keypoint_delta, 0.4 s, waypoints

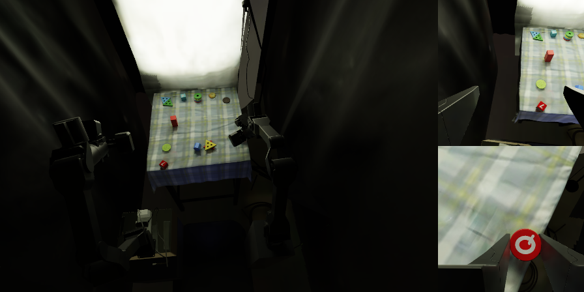R 96 893 631, -26 87 43, 85 -1 53, 25. L -376 582 395, -14 64 76, 98 1 18, 86. Camera 933, -2 84 54, 100 3 0

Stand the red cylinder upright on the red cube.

R369455451507501501462501479 L500500500500500500500500500
